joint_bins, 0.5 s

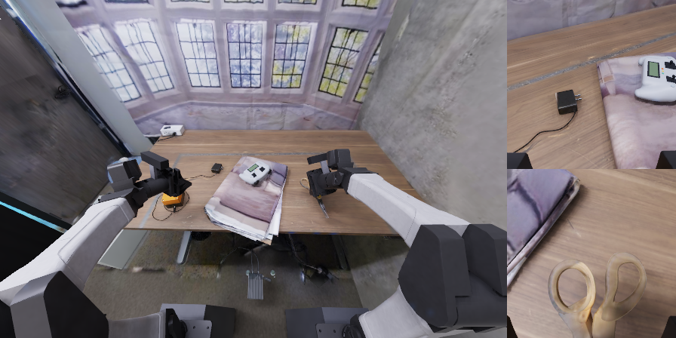R joints 1 103 77 -28 -8 -13, 431 -228 89, 57 15 -81, 29 -96 3, 35. L joints 20 88 62 -9 44 24, 416 293 169, 80 -44 -41, -47 -88 3, 30. Camera 58 16 640, 68 3 -73, 2 -100 -2

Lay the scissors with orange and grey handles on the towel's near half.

163 136 154 103 132 137 0 128 128 128 128 128 128 102
